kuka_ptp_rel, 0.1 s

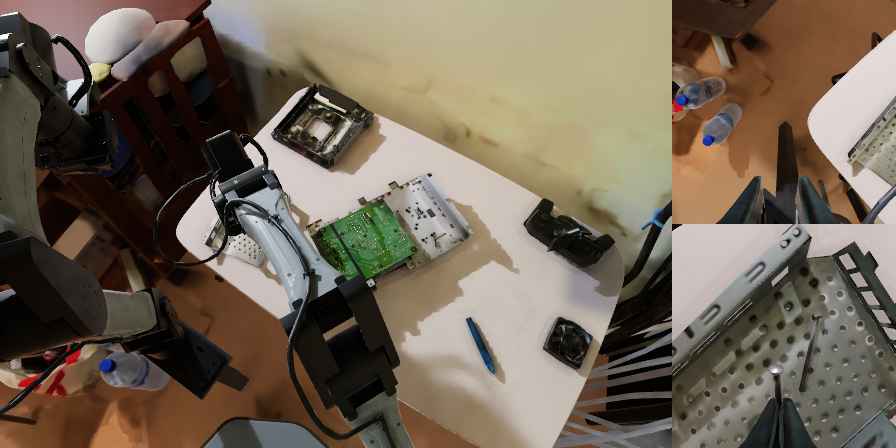R joints 63 142 123 -48 1 2, 261 268 48, 19 36 -91, 87 -49 -1, 3. L joints 51 76 77 -81 1 3, 155 431 211, 13 14 -98, 74 -68 0, 18. Camera 34 -71 789, 36 23 -90, 54 -84 0

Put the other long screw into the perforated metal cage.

R: PTP_REL {A1 0.00, A2 0.22, A3 -0.31, A4 0.40, A5 0.01, A6 -0.08}
R: GRIP(0.0)
L: GRIP(18.5)
